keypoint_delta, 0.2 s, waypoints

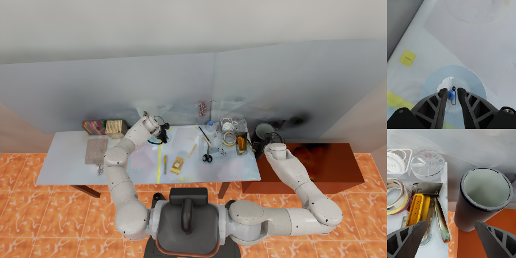R 372 1122 543, -5 76 64, 100 0 8, 60. L -214 1229 646, 29 94 17, 49 0 -87, 13. Camera 1263, -2 87 50, 100 2 0

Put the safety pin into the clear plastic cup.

R500500500500500500500500500 L498494499499500503503500495
